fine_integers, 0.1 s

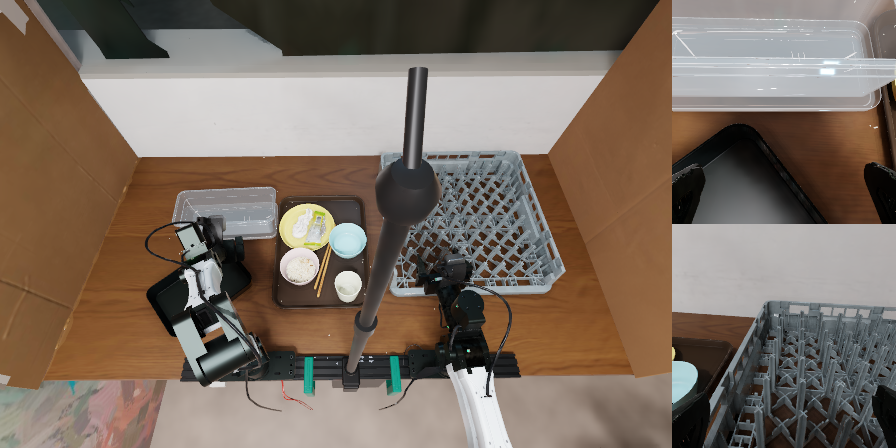R 241 -223 197, 99 12 -7, 12 -99 5, 91. L 321 361 121, 67 0 -74, 5 -100 5, 91. Camera -140 43 1006, 51 0 -86, -1 -100 0
24116,-22320,19651,-22562,-1926,-21132,9100,32146,36127,12123,29039,939,11257,9100

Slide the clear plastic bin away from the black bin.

24116,-22320,19655,-22560,-1924,-21133,9100,33236,37554,12618,29461,658,11066,9100
